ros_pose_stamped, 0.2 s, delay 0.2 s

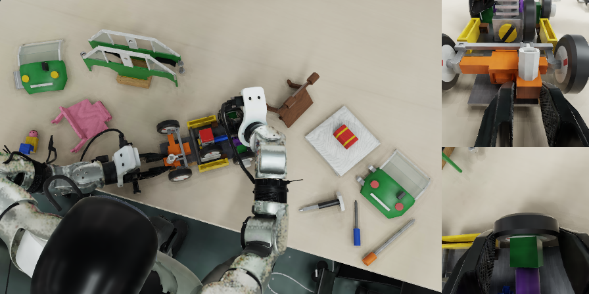R 397 -18 34, 45 63 -63, 57 -75 -33, 52. L 242 76 29, 58 -78 -25, -80 -60 0, 20. Camera 55 -128 928, 28 11 -95, 36 -93 0
right_pose: {position: {x: 0.3974, y: -0.0179, z: 0.0340}, orientation: {x: -0.876, y: -0.222, z: -0.328, w: 0.274}}
right_gripper: {position: 0.0516}
left_pose: {position: {x: 0.2419, y: 0.0761, z: 0.0290}, orientation: {x: 0.707, y: -0.352, z: 0.548, w: 0.276}}
left_gripper: {position: 0.0204}

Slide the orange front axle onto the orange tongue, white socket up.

right_gripper: {position: 0.0105}
left_pose: {position: {x: 0.2409, y: 0.0743, z: 0.0289}, orientation: {x: 0.706, y: -0.353, z: 0.547, w: 0.278}}
left_gripper: {position: 0.0339}
